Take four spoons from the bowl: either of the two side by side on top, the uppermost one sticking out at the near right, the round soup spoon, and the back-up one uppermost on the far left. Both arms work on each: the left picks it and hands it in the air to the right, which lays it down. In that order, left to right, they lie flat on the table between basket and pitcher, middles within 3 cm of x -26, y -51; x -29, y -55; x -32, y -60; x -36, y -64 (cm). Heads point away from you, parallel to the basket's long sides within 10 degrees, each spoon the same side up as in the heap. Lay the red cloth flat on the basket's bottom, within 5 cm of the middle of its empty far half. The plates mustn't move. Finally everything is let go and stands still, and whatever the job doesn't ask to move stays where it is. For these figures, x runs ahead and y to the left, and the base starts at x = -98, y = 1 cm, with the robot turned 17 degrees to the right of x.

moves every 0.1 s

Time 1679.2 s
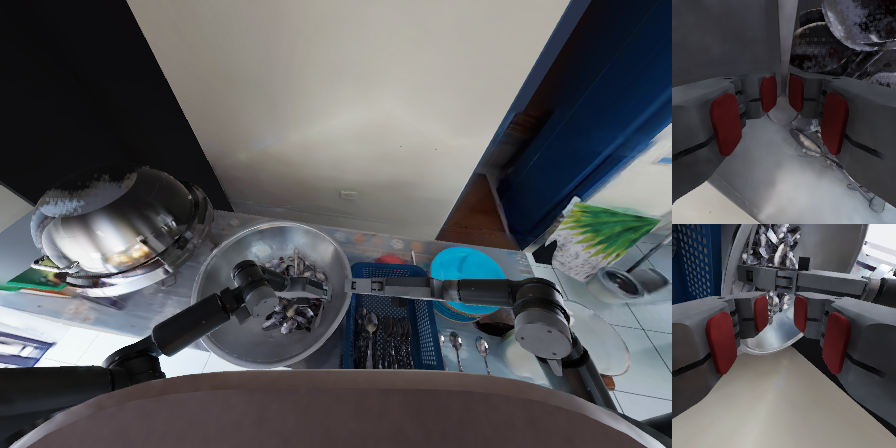C551 R511663319427562531432429481034e603627236 L488716331541589520409538518020e411619261 E500550

L500500497
L500500497
R500500500500500500507
L499500498
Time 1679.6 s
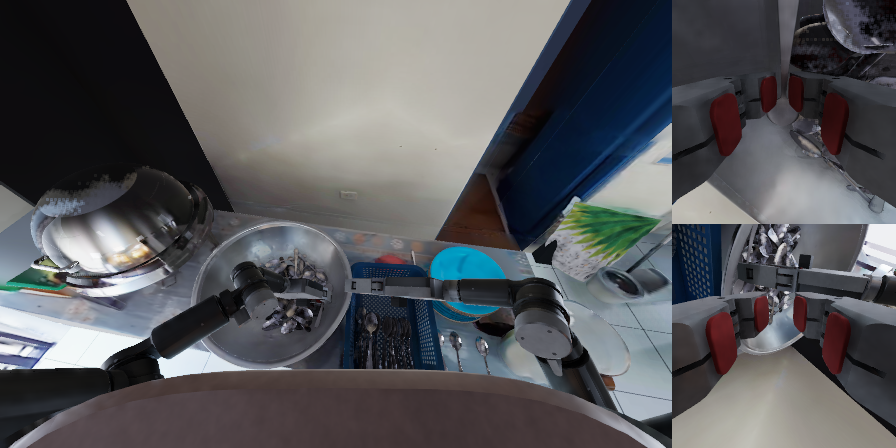C551 R511663319427562531432429481030e603627236 L488716330541589520409538518020e411619260 E500550

L499500498
R500500500500500500505 L500500498
L500500497
L499501497
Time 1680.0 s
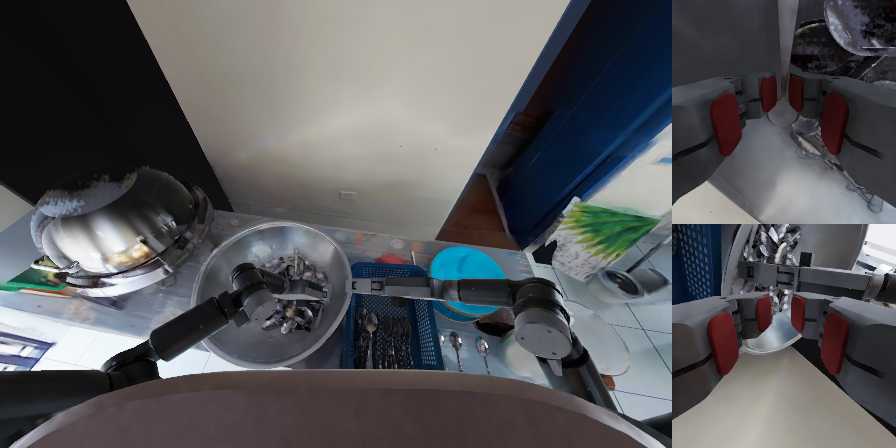C551 R511662319427562531432429481031e603627236 L488716329541589520409538518020e411620259 E500550

L499501497
L499500498
hold
hold
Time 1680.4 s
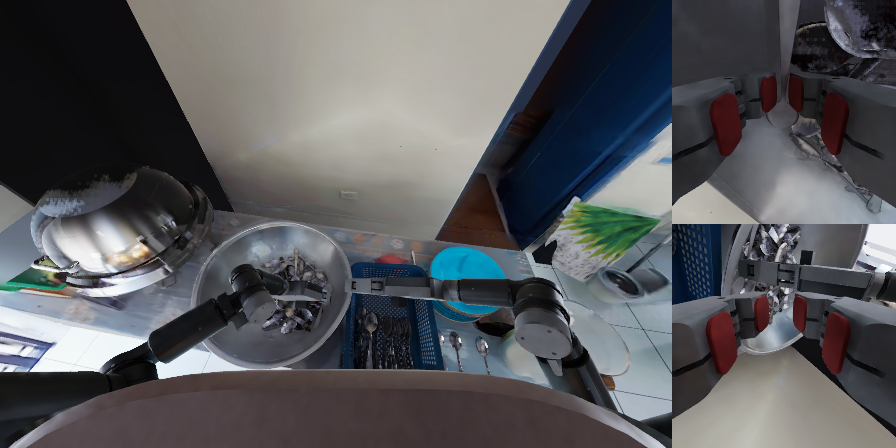C551 R511662319427562531432429481033e603627236 L488716328541589520409538518020e410620259 E500550

hold
hold
hold
hold
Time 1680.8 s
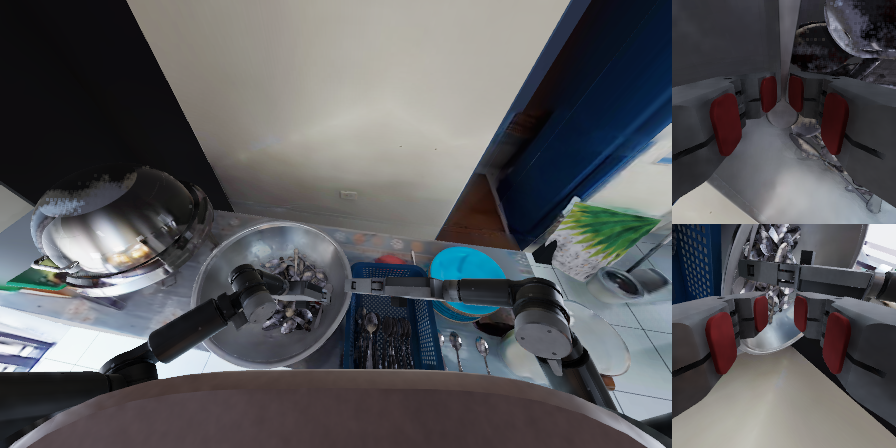C551 R511662319427562531432429481034e603627236 L488716328541589520409538518020e410620259 E500550

hold
hold
R500500500500500500505
hold
